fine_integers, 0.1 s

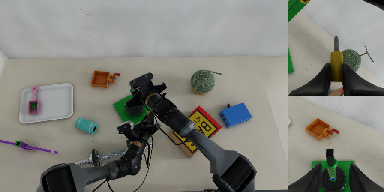R 398 3 270, 67 36 -65, 47 -88 0, 35. L 309 -38 198, 90 -36 -26, -3 -62 78, 14. Camera -2 -7 1046, 43 -1 -90, -2 -100 0
39815,299,27019,-26051,-6518,-11884,3518,30943,-3789,19784,19503,5580,12312,1424

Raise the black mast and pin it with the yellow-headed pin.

39903,766,26907,-25923,-6766,-12004,3624,30857,-4072,19547,19044,8257,11629,0
